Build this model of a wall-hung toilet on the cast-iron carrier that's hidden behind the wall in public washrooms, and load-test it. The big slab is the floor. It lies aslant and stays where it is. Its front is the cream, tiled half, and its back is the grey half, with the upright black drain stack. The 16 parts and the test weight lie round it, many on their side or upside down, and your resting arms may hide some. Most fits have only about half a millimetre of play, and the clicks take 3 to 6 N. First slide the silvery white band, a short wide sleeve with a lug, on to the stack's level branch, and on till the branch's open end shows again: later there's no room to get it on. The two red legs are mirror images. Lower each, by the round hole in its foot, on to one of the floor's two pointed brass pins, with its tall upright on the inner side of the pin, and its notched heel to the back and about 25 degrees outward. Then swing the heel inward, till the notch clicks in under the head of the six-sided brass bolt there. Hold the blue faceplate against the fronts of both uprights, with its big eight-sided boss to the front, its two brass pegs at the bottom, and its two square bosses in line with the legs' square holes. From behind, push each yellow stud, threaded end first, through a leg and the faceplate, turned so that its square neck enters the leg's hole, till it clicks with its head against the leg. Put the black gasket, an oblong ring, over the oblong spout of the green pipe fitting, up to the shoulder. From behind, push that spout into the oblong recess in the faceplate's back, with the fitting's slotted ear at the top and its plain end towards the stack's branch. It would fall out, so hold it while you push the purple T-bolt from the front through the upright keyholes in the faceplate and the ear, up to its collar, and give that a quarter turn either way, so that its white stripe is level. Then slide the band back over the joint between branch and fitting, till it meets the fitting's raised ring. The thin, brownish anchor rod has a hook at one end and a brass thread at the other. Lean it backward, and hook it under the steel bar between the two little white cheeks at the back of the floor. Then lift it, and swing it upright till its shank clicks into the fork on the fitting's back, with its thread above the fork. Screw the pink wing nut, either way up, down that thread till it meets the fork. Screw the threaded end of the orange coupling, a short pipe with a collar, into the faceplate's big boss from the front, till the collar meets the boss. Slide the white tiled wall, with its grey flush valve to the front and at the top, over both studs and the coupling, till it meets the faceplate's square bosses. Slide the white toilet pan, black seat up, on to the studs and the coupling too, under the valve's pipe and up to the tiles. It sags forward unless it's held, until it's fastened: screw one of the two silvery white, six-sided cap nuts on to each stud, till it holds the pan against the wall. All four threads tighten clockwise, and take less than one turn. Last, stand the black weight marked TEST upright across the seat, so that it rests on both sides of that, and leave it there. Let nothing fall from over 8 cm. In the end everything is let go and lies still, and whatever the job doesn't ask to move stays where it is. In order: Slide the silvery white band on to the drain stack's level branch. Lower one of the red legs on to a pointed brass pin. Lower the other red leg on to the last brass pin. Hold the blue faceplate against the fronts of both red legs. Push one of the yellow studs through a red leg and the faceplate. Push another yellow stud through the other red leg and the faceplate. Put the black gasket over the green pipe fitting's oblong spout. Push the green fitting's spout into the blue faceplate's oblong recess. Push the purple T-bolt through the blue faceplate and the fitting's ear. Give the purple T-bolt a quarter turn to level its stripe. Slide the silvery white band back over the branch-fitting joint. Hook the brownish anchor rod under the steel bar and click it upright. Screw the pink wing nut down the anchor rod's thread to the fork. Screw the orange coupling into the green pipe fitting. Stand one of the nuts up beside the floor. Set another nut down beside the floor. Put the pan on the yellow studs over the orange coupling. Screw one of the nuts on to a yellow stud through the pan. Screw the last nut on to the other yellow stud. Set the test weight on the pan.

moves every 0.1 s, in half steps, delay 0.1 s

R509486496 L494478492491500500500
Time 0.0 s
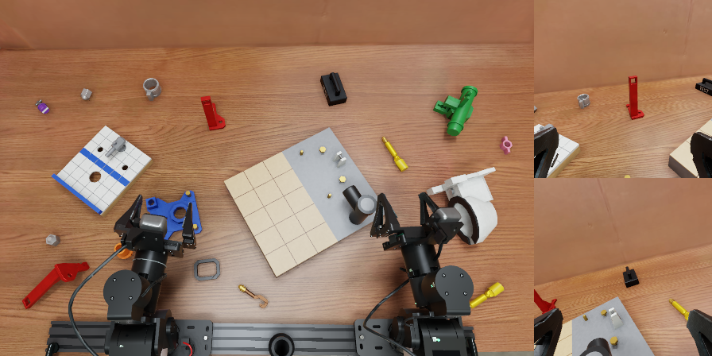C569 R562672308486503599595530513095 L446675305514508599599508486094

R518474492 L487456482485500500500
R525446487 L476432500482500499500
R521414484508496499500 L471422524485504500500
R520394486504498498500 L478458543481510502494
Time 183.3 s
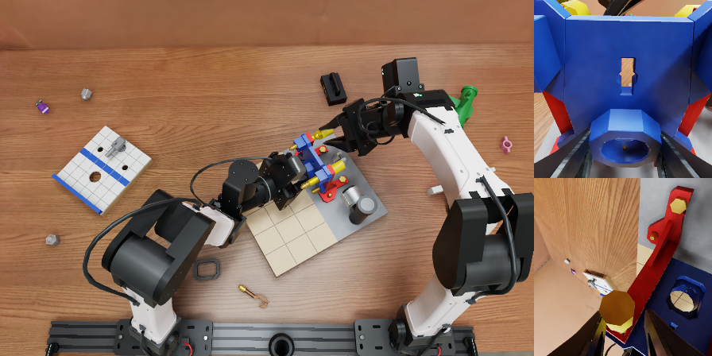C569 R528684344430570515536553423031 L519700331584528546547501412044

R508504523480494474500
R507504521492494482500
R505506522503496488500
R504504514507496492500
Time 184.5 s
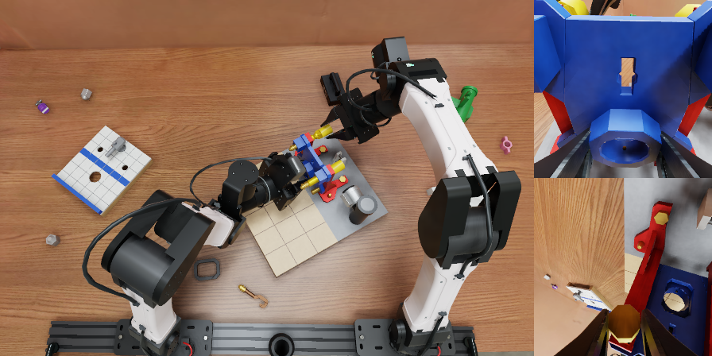C569 R529685346439579505544539419026 L518700331584528546548500412044

R500498500500500500492
R500500500500500500492
hold
hold
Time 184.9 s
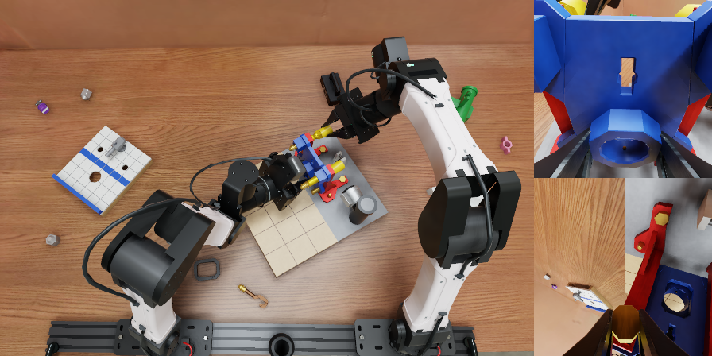C569 R529685347439579505544539419020 L518700331584528546548500412044

hold
hold
R500500500498500501480
R500500500498500501480
R500500500500500500481
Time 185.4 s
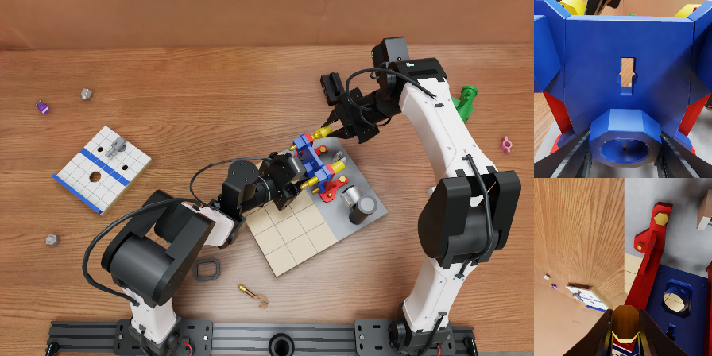C569 R529685347439579505544539419020 L518700331584528546548500412044

hold
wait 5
R501500502510500507490
R503500503521502512490
R505502496526502514490
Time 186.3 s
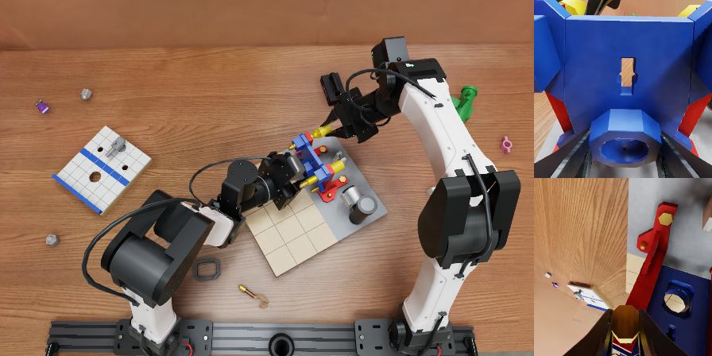C569 R529685347438578507544543421020 L518700331584528547549500413044

R501502493524502515490 L505500496
R500504491523502516490 L505500496
R500504491523504516490 L505500496
R502504490523504518490 L505500496
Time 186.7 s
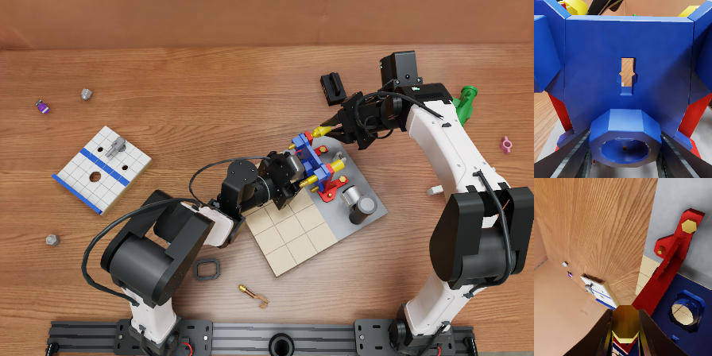C569 R528685348432571519541558429020 L518700331584528547549500413044

R502504490523504516490 L505500496
R504504489511504510490 L505500496
R504504489501506506490 L503500497
R505506491495506502490
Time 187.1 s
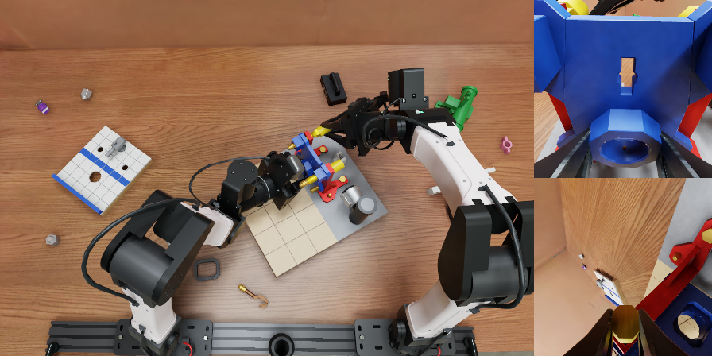C569 R528684348426560529535572441020 L518700331584528547549500413044

R505506491494506501490
R505504491494504501490
R506504493494504501490
R506504493496504500490
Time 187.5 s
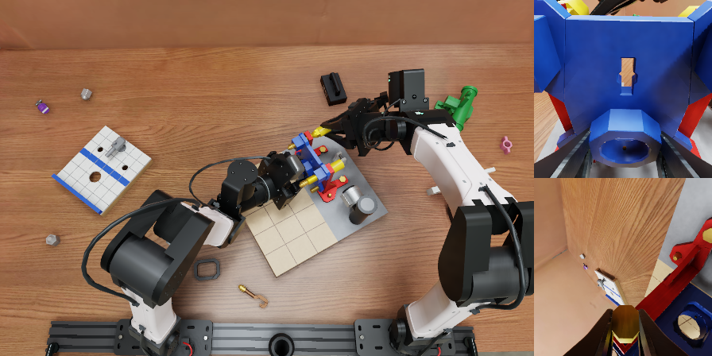C569 R528684348425560529534572440020 L518700331584528547549500413044

R504504494
R502502495
hold
hold
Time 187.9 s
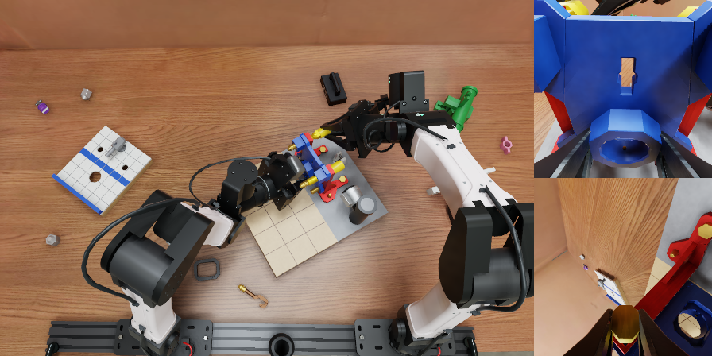C569 R528685347425560529533571438020 L518700331584528546548500412044

hold
R490500492499498503490 L504500500500502500490
R478500486497496503490 L507498497
R480500485497496503490 L507498497
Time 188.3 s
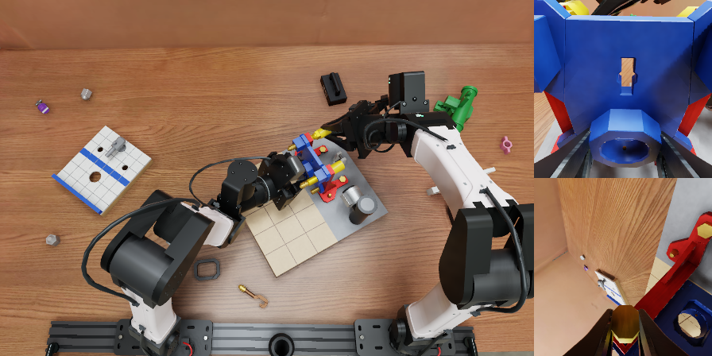C569 R528685347426560530533571438020 L518700331584528546548500412044

R475500483497494503490 L506498499
R467500480497492503490 L506498499502502499490
R464500479497492503490 L506498499
R461502478497492503490 L506498499
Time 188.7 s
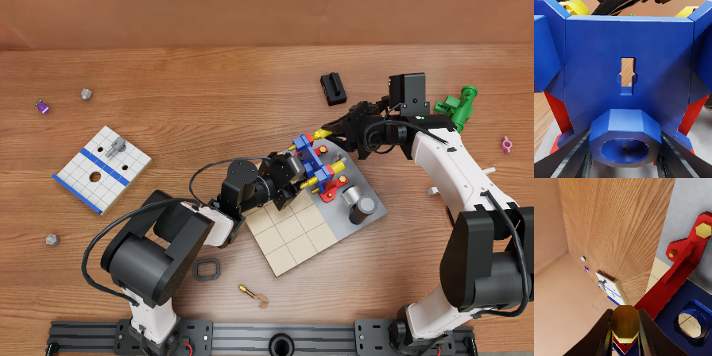C569 R528685347426560531532571438020 L518700331585528545547500412044

R458502475495490504490 L506498499
R453502473494490505490 L506498499
R449500470494488507490 L508496499
R448500467493486510490 L508496499
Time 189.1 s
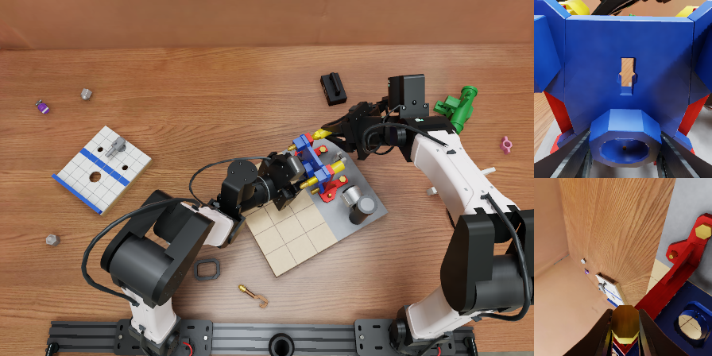C569 R528685347428561533532572438020 L518700331585528545547500412044

R445500466492484510490 L510496498
R444500464491482513490 L510494498502504499490
R444500464491482513490 L511494500
R444500464491482513490 L510494498
R444500464491482513490 L510494498
R444500464491482513490 L511494500
R444500464491482513490 L511494500
R444500464491482513490 L511494500
R444500464491482513490 L511494500
R444500464491482513490 L511494500
R444500464491482513490 L511494500
R444500464491482513490 L511494500
R444500464491482513490 L510494498
R444500464491482513490 L510494498
R444500464491482513490 L511494500
R444500464491482513490 L510494498
R444500464491482513490 L511494500
R500500500500500500490 L500500500500500500490
hold
R497500497
R495500498
R502498504497494503490 L499500503
R508498507496490506490 L498500505501498502490
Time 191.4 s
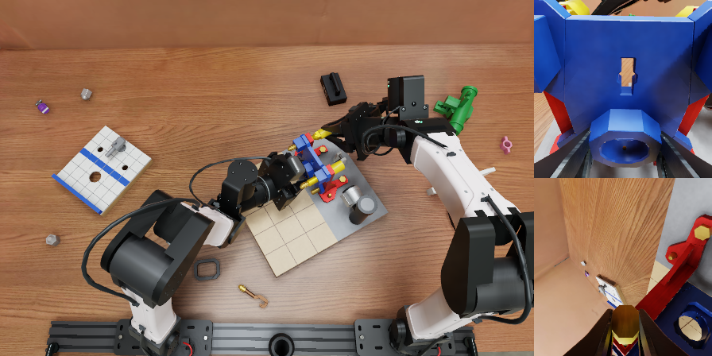C569 R529685347428561533532571438020 L518700331585528545547500412044

R503496507493490503490 L495502509
R492494506495488502490 L488502512500494500490
R490494502496490500490 L490502511
R488492497496490500490 L490502511
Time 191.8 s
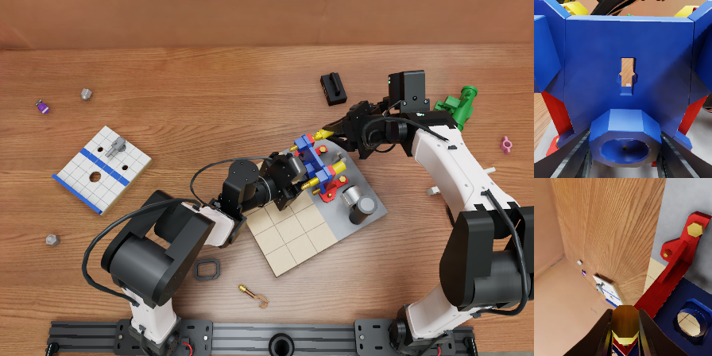C569 R529685346428563529533568434020 L519700330585528545546500411044

R485492496499490503490 L490502511
R484490494506490508490 L491502513
R482486495509490511490 L493502510500496500490
R479484492510488513490 L496504506
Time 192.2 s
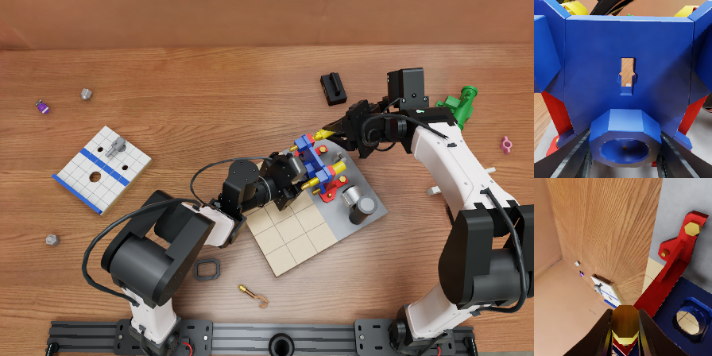C569 R529685346429564529534567434020 L519700330585528545546500411044

R481484491510490513490 L496504506
R482486490511490515490 L496504506
R483490486509490516490 L495502509
R485494482509490516490 L493500510
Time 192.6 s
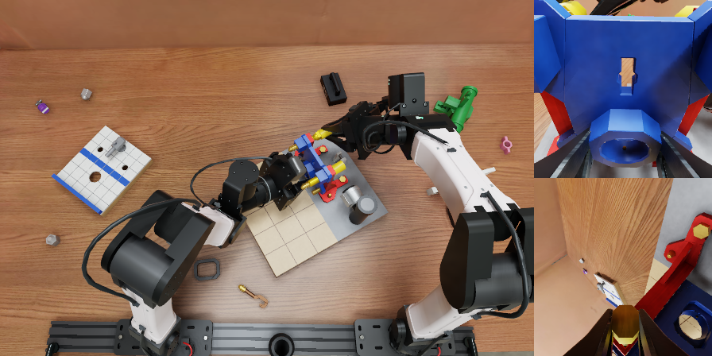C569 R529685347427561531533571438020 L519700330585528545547500412044

R487496482507490515490 L492498510
R481496482498490510490 L497498508
R476498485490490507490 L500498504502498499490
R475496487486490504490 L500498504
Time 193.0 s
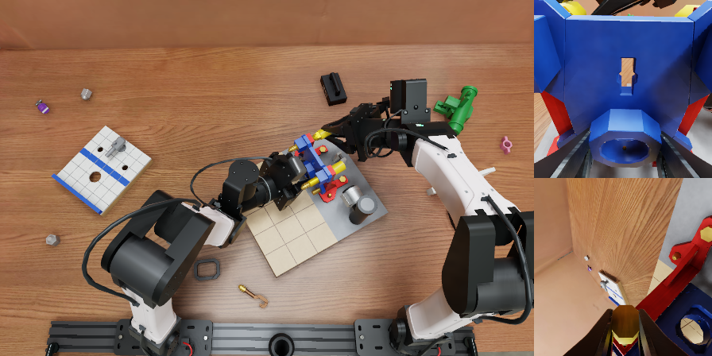C569 R528685347426558534531575442020 L519700330585528545547500412044

R474494492488490503490 L500498504
R474494492492488506490 L500498504
R474494492494488507490 L500498504
R474494492495488509490 L500498504
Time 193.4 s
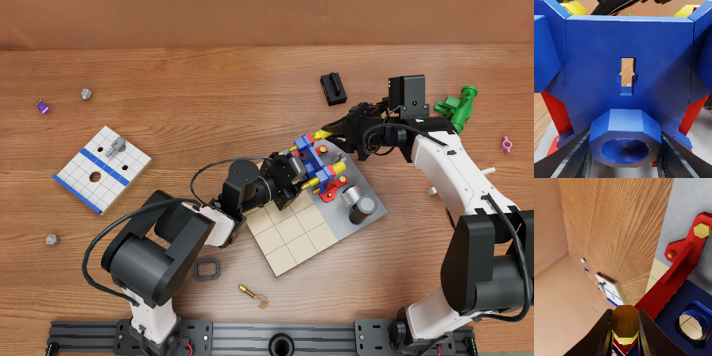C569 R529685346427561532532571438020 L519700330585528545547500412044

R474494492497488508490 L500498504
R474494492497488508490 L500498504
R474494492497488508490 L500498504
R480494494499490507490 L500498504
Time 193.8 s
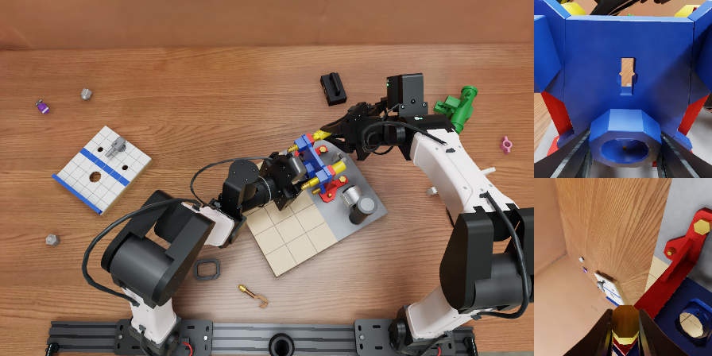C569 R528685346427561530533570437020 L519700330585528545547500412044

R481494493501492508490 L500498504
R484494494501494506490 L500498504
R485496491499494507490 L500498504
R485496491499494507490 L500498504
R485496491498494505490 L500498504
R485496491498494505490 L500498504
R486494493501494506490 L500498504
R486494493501494506490
R486494493501494506490
R486494493498494505490
R488494492498494505490
R486494493501496506490
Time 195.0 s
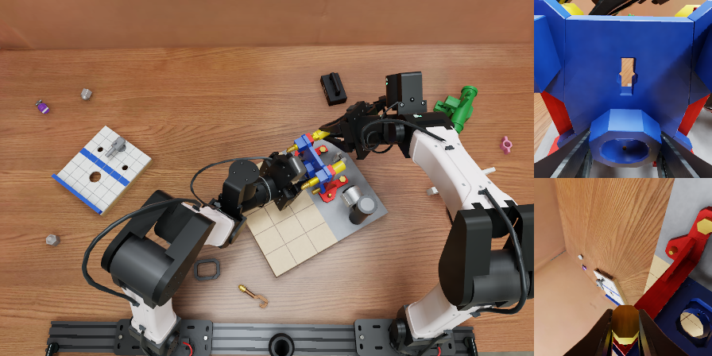C569 R527685346426561529534570438020 L519700331585528545547501412044

R486494493501496506490
R487496491498496505490
R481496487498496505490
R475496483498496505490
R471496480498496505490
R470496478498498505490
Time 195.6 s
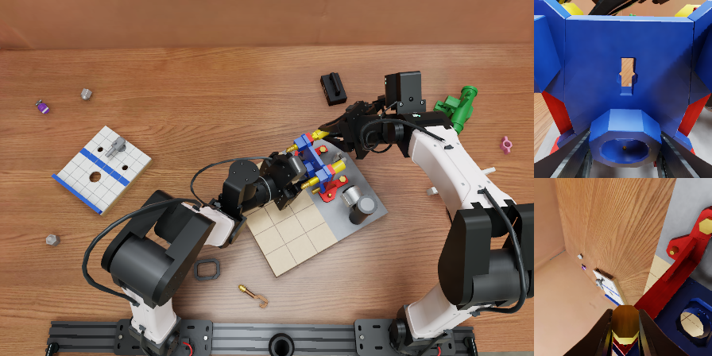C569 R527685346426561528534571438020 L519700331584528546548501412044

R471496476496498506490
R469496475495498504490
R468496473494496505490 L504498498
R466494469494494507490 L505496496499504498490
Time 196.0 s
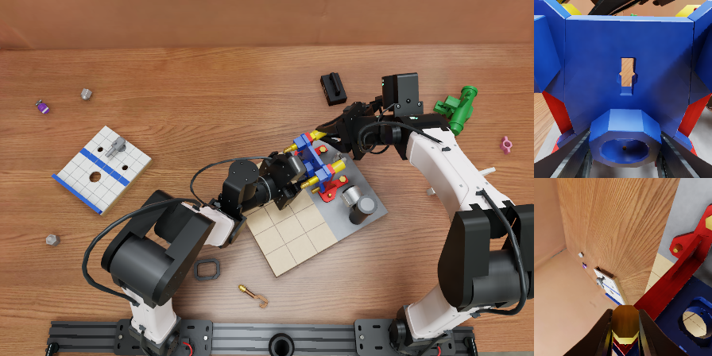C569 R525685346425560529534571439020 L518700331584528546548501412044

R469494470494494507490 L506496495
R468494468494494507490 L508494494
R469494470494494507490 L508494494
R469494470494494507490 L509494496
R472494471494494507490 L508494494
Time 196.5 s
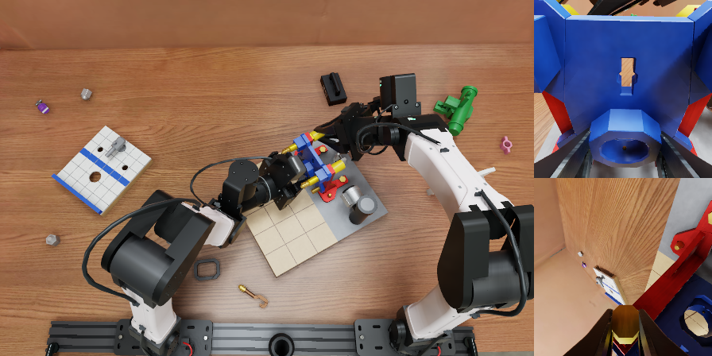C569 R524685346425560528534571439020 L518700331584528546548501412044

R472494473494494507490 L508494494
R472494473494496507490 L508494494
R474494472494496507490 L509494496
R474494472494496507490 L508494494
R475494474494496507490 L508496494
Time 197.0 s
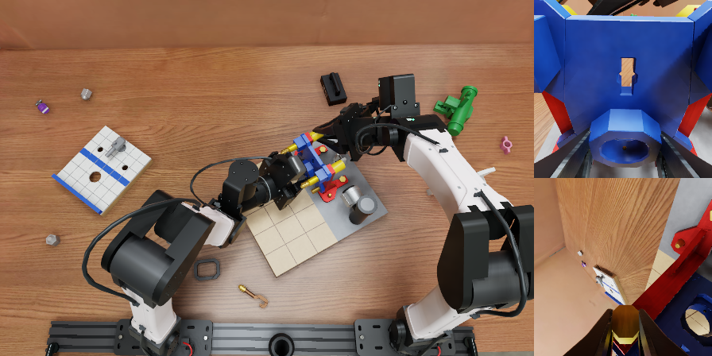C569 R524685345425560528534571439020 L518700331584528546548501412044

R478494475494496507490 L508496494
R478494475494496507490 L508496494
R478494475494496507490 L508496494
R478494475494496507490 L508494494
R478494475494496507490 L506496495
R478494475494496507490 L507494497
R478494475494496507490 L508494494
R478494475494496507490 L508494494
R478494475494496507490 L508496494
R478494475494496507490 L506494495
R495498489496502502490 L500498500500502500490
R509500500499506498490 L494500505500498500490
R510500502499506498490 L492500506
R508500503499506498490 L494502505
R508500503499506498490 L494502505
R508500503499506498514 L494502505
R508500503499506498514 L494502505
R508500503499506498512 L494502505
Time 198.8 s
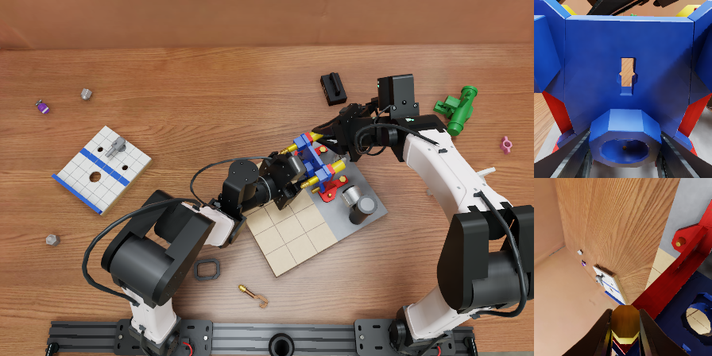C569 R522685345424559527534572439026 L519700331584528546548501412044

R523506512499512494500 L492500506
R523506512499512494500 L492500506
R522506510499512494500 L492500506
R533496505502510495500 L494500505
R540490502502510495500 L494500505
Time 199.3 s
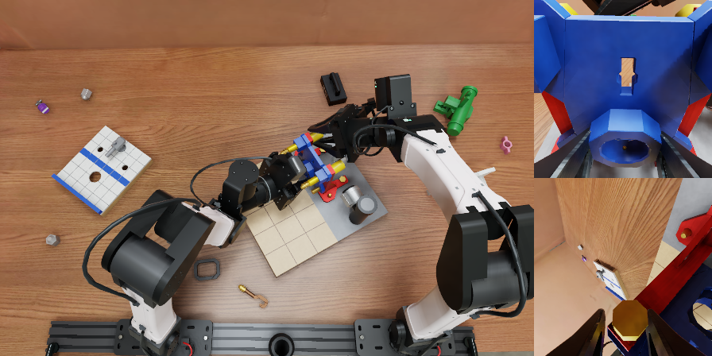C569 R521684344423558526534571439032 L519700331584528546548501412044

R537484499502508495500 L494500505
R540478502506508495500 L494500505
R540476506508506494500 L495500504
R541476508510506493500
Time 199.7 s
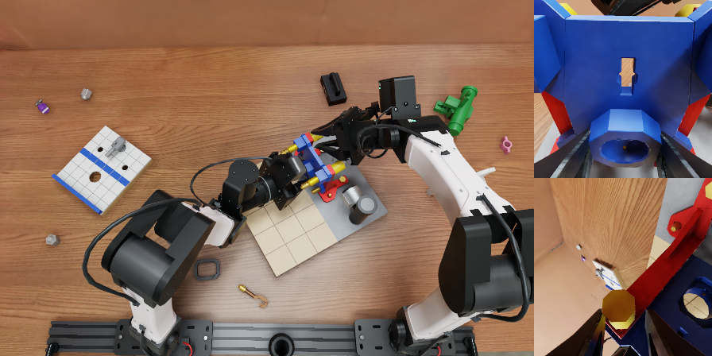C569 R523684342423559524532569435032 L519700331584528546547501412044

R539476509512504492500
R538472511514504492500
R539472513514506492500
R535472519516506493500
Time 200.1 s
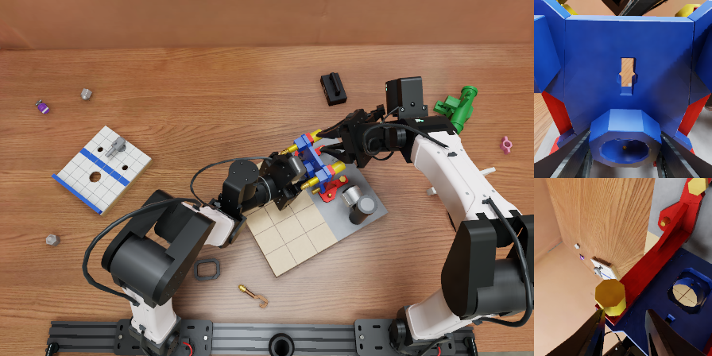C569 R526683340423559523532567434032 L519700331585528545547501412044

R531472521516504493500
R526476519516504493500
R525476522516504493500
R525476522516506493500
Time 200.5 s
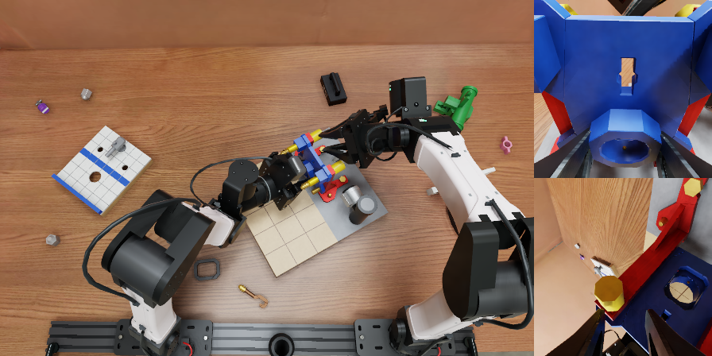C569 R527683339423559523532568434032 L519700331585528545547501412044

R525476522516506493500
R522478521514504492500
R515488518510504493500
R510494513506502495500
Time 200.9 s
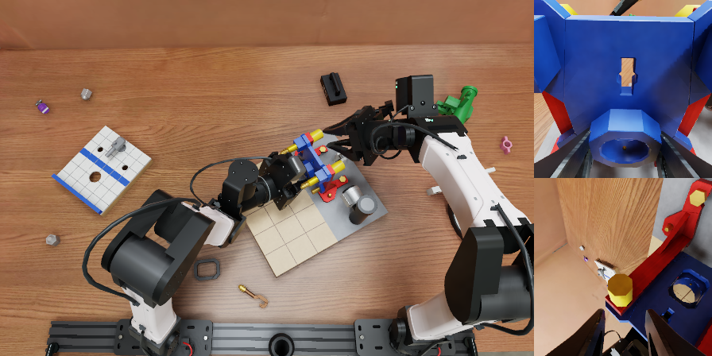C569 R529680341424559527532571437032 L519700331584528546547501412044

R504500505
R503500503
hold
hold
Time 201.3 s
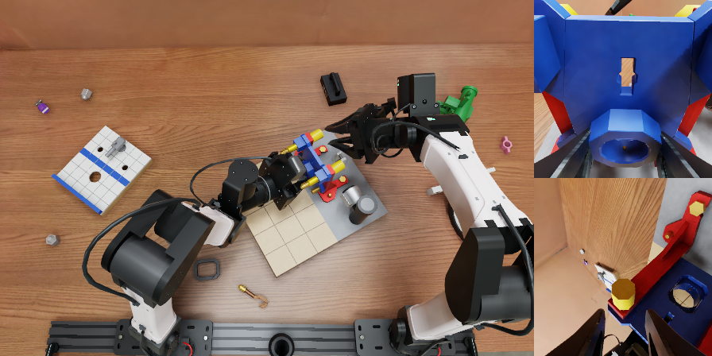C569 R530680342425560528533571438032 L519700331584528546547501412044

hold
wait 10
L500500500498500501514
L500500500498500501514
L500500500500500500512
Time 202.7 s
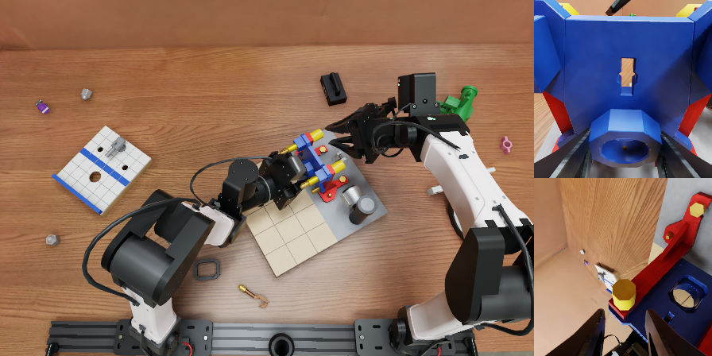C569 R530680342425560529533571438032 L519700331584528546547501412050

hold
L498502496
L498502496
L480496485
L462492475
L457492469
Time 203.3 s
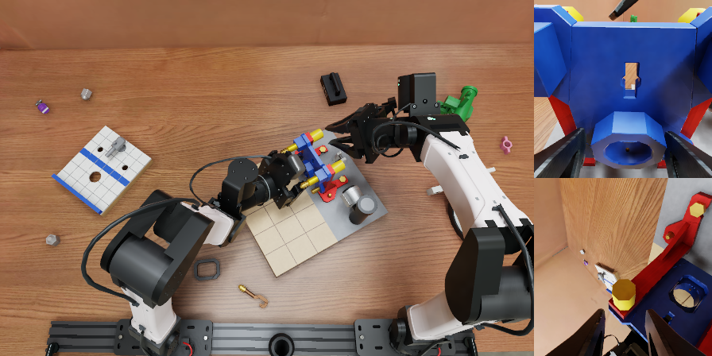C569 R530680342425560529533571438032 L517699331584528547548501413056

L462496465
L468502464496506500500
L473506464494508501500
L477508464494508501500
